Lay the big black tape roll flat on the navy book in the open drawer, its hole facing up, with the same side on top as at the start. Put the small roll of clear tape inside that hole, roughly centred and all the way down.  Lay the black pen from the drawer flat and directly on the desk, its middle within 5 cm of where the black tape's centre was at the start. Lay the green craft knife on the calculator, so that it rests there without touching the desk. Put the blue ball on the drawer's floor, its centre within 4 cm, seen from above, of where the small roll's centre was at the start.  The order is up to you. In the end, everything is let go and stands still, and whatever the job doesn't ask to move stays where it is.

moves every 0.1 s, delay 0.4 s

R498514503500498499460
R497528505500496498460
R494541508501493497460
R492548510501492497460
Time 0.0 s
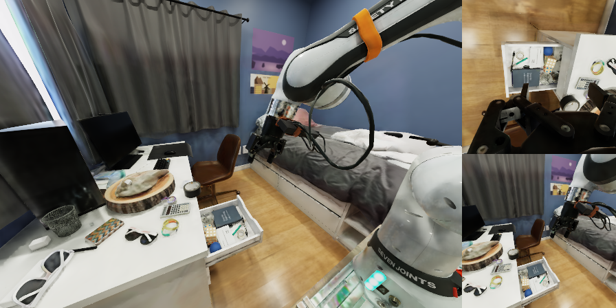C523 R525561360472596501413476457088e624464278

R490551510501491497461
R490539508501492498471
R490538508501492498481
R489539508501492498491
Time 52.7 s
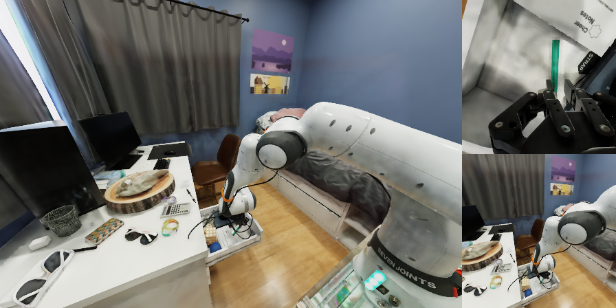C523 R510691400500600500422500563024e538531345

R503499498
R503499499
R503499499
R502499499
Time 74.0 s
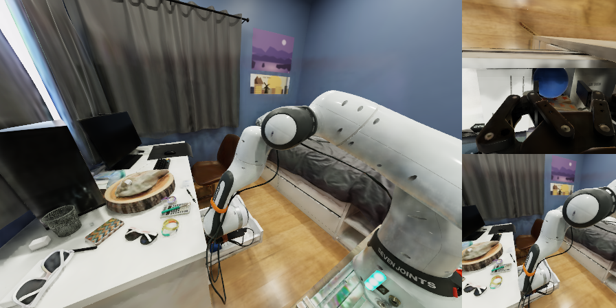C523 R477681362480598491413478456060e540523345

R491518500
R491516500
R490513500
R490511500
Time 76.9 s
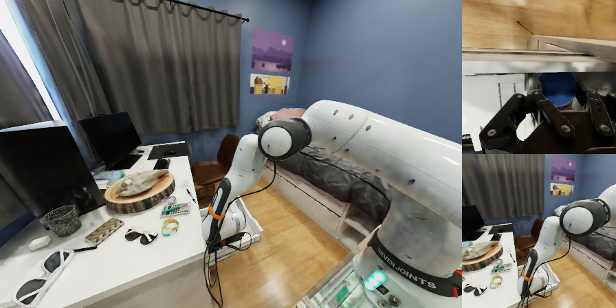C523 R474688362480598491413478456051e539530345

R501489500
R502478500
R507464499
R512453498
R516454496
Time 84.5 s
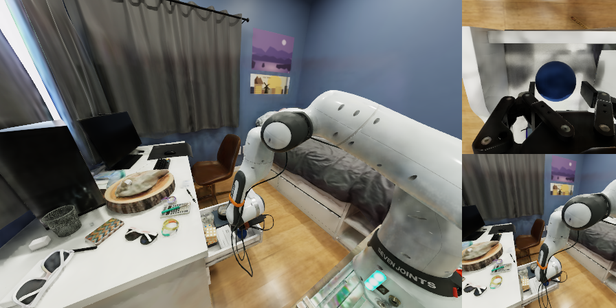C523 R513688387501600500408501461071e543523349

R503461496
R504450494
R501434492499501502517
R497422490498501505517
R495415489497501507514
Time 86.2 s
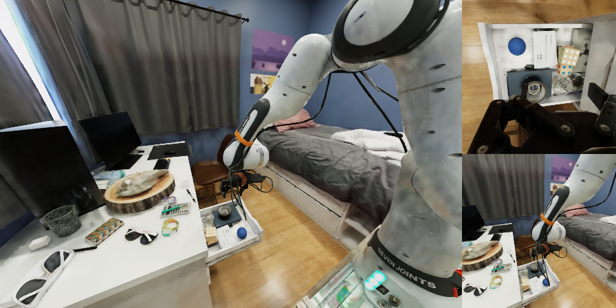C523 R499619386481598497409481463088e570474332

R497447493499500508500
R500469494499500505500
R502486495499500503500
R503496497
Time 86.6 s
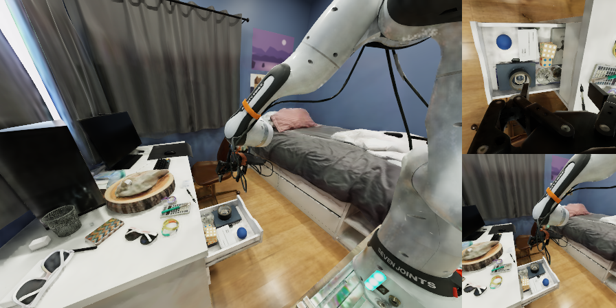C523 R495596384473596494411473462088e582465324

R503500498
R502500499
hold
R501498501
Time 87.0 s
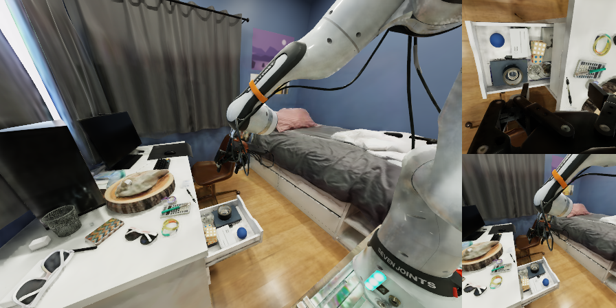C523 R494585383469595493413469462088e588462319

R500498501
hold
hold
hold
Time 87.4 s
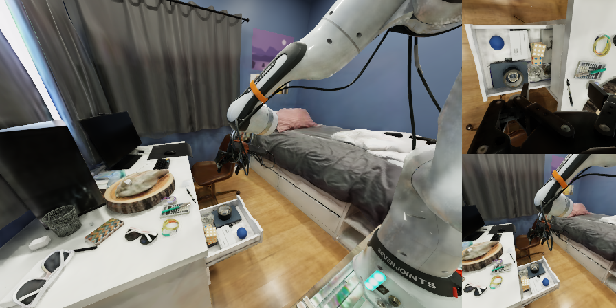C523 R494585382469595492412468464088e588462319

hold
hold
hold
hold
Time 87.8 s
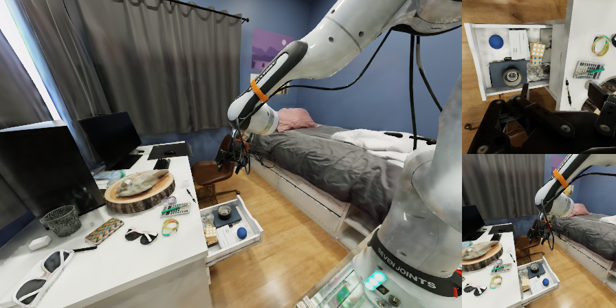C523 R494585382468594493413468463088e589462319

hold
hold
hold
hold
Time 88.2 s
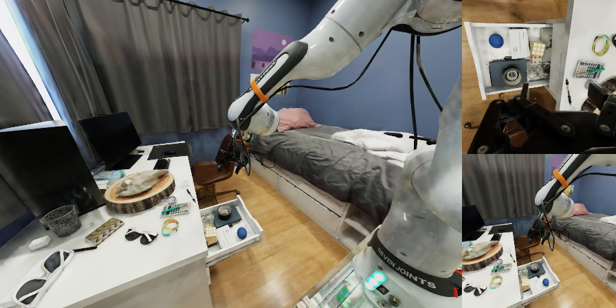C523 R494585383468594493413468462088e589462319

hold
hold
hold
hold
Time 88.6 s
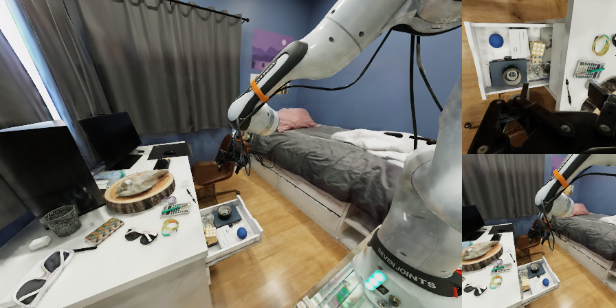C523 R494585383468594493413468462088e589462319

hold
hold
hold
hold
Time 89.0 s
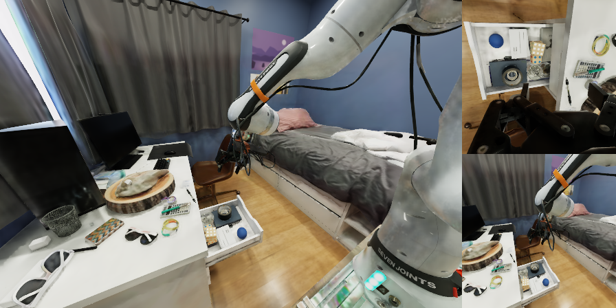C523 R494585383468594493413468462088e589462319

done
